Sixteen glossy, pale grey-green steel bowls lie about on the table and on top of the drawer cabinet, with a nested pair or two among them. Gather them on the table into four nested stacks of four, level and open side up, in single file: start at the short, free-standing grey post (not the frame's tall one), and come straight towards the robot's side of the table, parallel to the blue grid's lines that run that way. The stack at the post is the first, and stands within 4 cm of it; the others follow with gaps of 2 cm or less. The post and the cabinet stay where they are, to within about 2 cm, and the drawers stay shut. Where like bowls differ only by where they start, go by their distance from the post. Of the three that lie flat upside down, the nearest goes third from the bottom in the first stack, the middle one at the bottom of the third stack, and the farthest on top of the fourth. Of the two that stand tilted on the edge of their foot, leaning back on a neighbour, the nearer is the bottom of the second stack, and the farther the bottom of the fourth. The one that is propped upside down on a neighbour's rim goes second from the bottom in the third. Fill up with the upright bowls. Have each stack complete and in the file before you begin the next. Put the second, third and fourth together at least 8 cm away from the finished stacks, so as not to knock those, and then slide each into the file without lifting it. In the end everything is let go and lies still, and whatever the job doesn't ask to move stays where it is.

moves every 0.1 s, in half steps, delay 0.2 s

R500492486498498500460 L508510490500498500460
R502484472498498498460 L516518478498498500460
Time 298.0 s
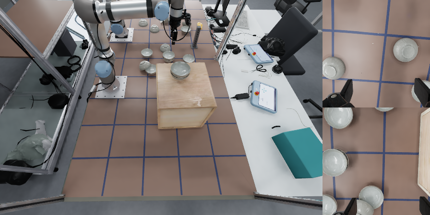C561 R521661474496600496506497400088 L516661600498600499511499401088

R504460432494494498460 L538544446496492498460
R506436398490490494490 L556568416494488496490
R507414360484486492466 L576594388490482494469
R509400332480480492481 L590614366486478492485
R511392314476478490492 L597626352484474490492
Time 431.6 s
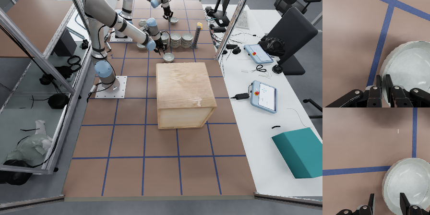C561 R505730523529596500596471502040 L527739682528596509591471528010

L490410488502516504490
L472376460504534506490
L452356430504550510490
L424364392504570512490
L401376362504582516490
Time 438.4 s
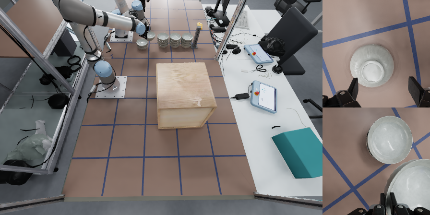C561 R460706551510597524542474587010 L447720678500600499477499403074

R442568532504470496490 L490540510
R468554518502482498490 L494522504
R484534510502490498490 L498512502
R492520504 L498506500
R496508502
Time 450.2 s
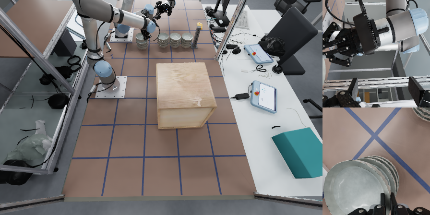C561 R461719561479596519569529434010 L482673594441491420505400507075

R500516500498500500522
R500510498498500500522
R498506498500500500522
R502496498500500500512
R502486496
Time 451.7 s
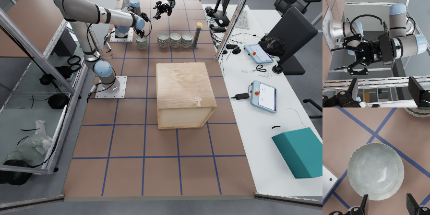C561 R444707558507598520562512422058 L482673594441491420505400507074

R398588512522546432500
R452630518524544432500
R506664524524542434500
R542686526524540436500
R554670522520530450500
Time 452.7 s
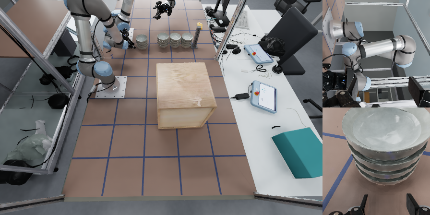C561 R433740564566572521531500405058 L482673594441491420505400507074

R508512502
R506506502
R504502502
hold
hold
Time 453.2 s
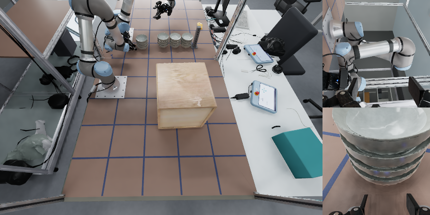C561 R435745564567571521530500405058 L482673594441491420505400507074

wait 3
R504500502
R512500504
R520498508
R526500510
R530500512
R532500512
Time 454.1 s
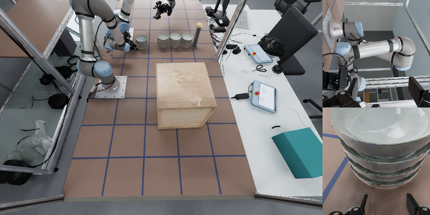C561 R437745565568571521530500404058 L482673594441491420505400507074

R532500512
R532500512
R536502512
R540502514
R546502516
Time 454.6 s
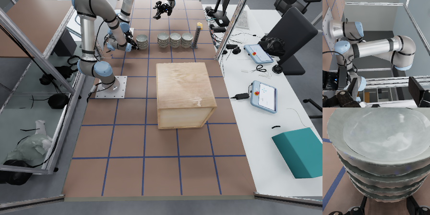C561 R442745566568571521530500404058 L482673594441491420505400507074

R554502518
R558500520
R562500520
R564500520
R566500522
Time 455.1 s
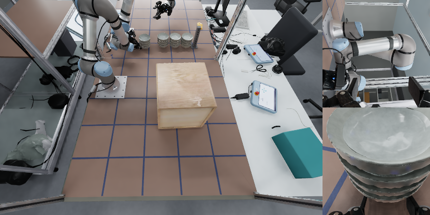C561 R450745569568571521530500404058 L482673594441491420505400507074

R564502520
R562502520
R554502518
R546502516
R534500512
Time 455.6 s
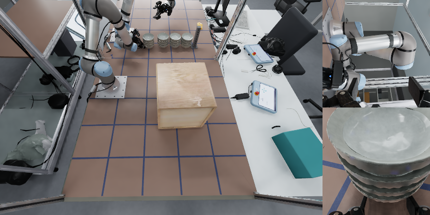C561 R459745572568571521530500404058 L482673594441491420505400507074

R526500508
R516500506
R508502502
R504502502
hold
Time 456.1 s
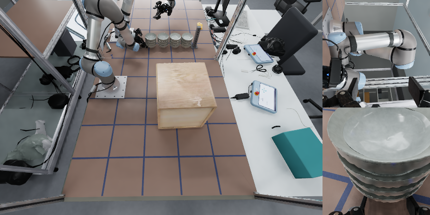C561 R464745573568571521530500404058 L482673594441491420505400507074

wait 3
R492500498
R486498496
R468484490
R452468484
R438420480
R428376476
R428340476
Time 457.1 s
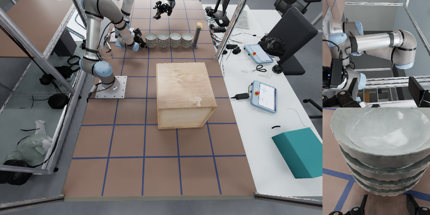C561 R460743572567571521530500405058 L482673594441491420505400507074

R428314476
R440318478
R450326480
R464360484
R476390490
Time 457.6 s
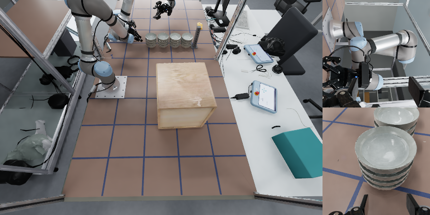C561 R450719569567571521530500405058 L482673594441491420505400507074

R486426494
R492454496
R494474498
R496486500
R498492500
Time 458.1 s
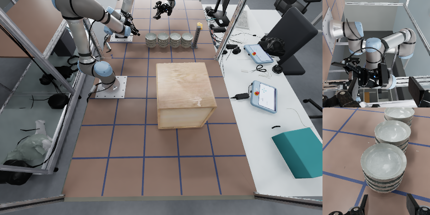C561 R448706568567571521530500405058 L482673594441491420505400507074

hold
hold
hold
R500504500
R500504500
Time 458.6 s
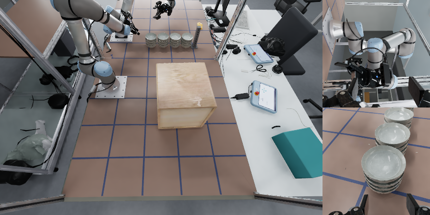C561 R447704568568571521530500405058 L482673594441491420505400507074

R500504500
R500506500
R500504500
hold
hold
hold
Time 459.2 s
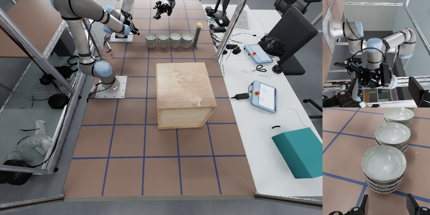C561 R447705568568571521530500405058 L482673594441491420505400507074

hold
hold
hold
hold
hold
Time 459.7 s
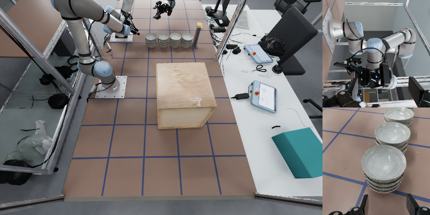C561 R447705568568571521530500405058 L482673594441491420505400507074

hold
hold
hold
hold
hold
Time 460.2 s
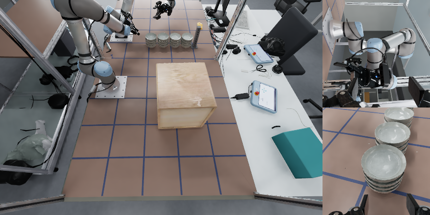C561 R447705568567571521530500405058 L482673594441491420505400507074

hold
hold
hold
hold
hold
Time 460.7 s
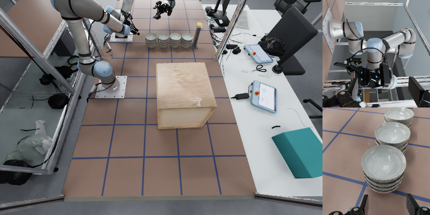C561 R447705568567571521530500405058 L482673594441491420505400507074

done
